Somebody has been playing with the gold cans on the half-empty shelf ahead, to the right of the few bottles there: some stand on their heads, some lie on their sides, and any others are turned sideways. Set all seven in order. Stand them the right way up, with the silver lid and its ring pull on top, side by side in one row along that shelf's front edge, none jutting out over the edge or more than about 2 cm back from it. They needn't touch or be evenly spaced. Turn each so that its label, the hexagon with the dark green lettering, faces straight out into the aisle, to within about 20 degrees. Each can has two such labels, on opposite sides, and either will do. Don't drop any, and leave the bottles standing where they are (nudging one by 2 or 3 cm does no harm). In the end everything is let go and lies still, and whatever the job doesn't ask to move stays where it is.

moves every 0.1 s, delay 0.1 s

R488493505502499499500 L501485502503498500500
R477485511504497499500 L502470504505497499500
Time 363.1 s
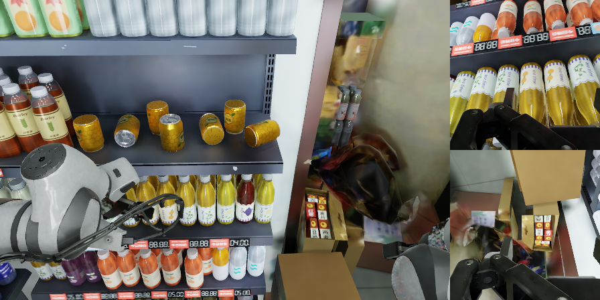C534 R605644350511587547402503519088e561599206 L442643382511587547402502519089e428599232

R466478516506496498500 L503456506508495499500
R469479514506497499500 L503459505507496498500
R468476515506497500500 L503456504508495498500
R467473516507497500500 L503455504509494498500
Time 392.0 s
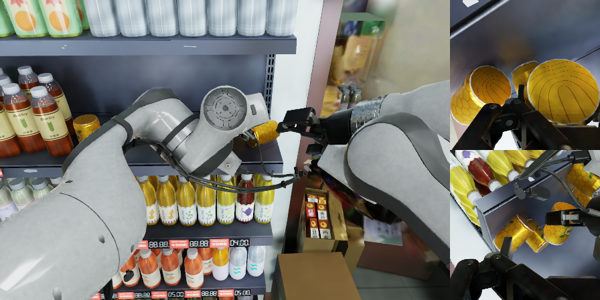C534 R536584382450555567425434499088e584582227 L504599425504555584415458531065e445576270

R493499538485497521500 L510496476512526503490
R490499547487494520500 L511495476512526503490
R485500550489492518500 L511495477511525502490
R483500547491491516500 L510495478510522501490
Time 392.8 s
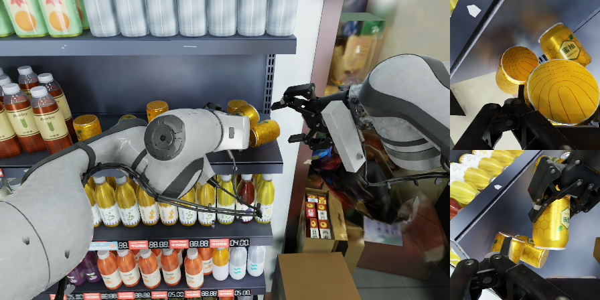C534 R532583399428548550451414513088e584575249 L510595418537541583438445555065e428576269

R491500519496496505500 L505496485505509498490
R492502519496496504500 L504497485504508498490
R493504518496497504500 L503497486504508498490
R493504518496497504500 L503496486504507497490
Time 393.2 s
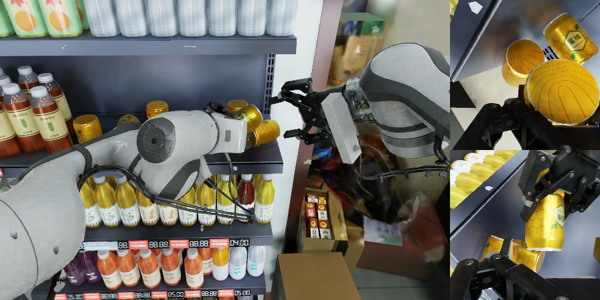C534 R530582401424546546454412513088e584574254 L512595417542539582442442558065e424576271

R493505518496497504500 L502496486504507497490
R493505517496497503500 L502496487503507497490
R494505514497498502500 L501497488503505497490
R495505511 L500498489502504497490
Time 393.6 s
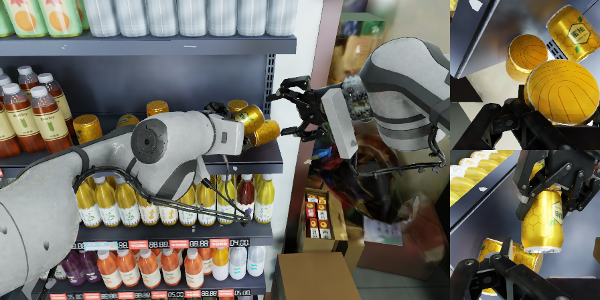C534 R529581405421544542457411514088e583573259 L513594415547538580446441560065e421577273

R496505509 L500498489502502497490
R496505507 L500498489502502497490
R497505506 L499498490502502497490
R497506505 L499499490501501497490
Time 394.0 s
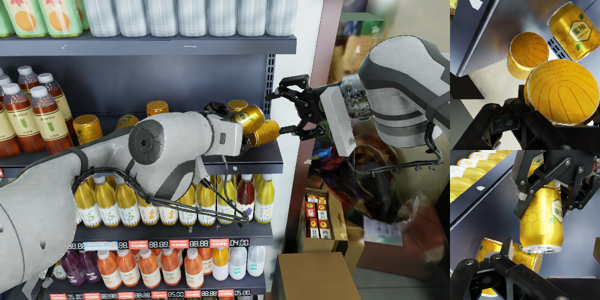C534 R528582406420544541458410514088e583573261 L514594415549536579447440560065e419577273

R498504504 L499500493
R499502503 L499500496
hold
hold
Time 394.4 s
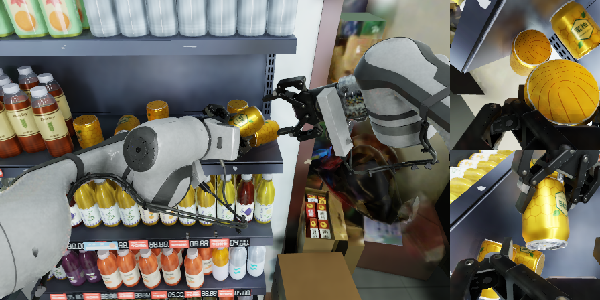C534 R527583407420545540458411515088e583573263 L513594412550535579446441560065e418578271

L501499502
L502499502
L502499502
L502499502
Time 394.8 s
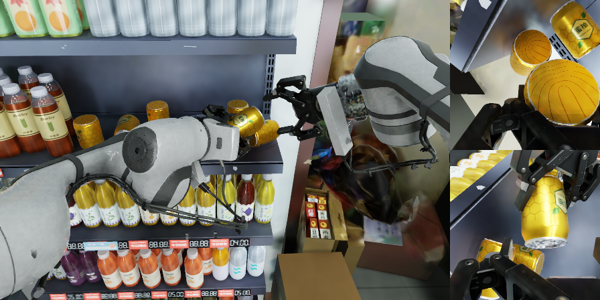C534 R527583407420544540458411515088e583573263 L513594412551535579446441560065e418578271

L501499502
L500500503
L500500503
L500500503
L500500503
L500499503
L500499503
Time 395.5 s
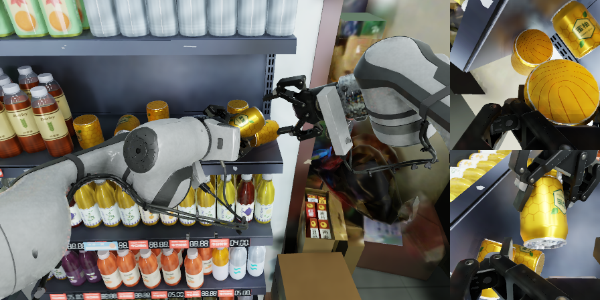C534 R527583407420544540458411515088e583573263 L514594412551535579446441560065e418578271

L499499502
hold
hold
hold
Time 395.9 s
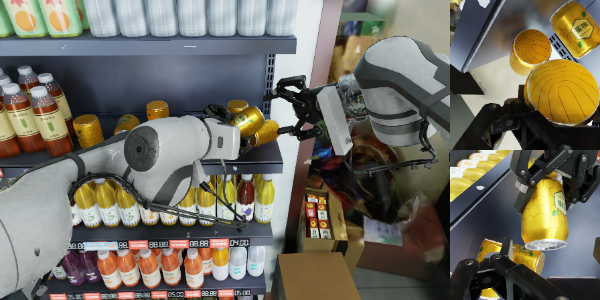C534 R527583407420545540458411515088e583573263 L513593413550535579446441560065e418578272

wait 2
R489508507500500500495
R478514514500500500495
R470519520499500500495
R466523523
R465523524
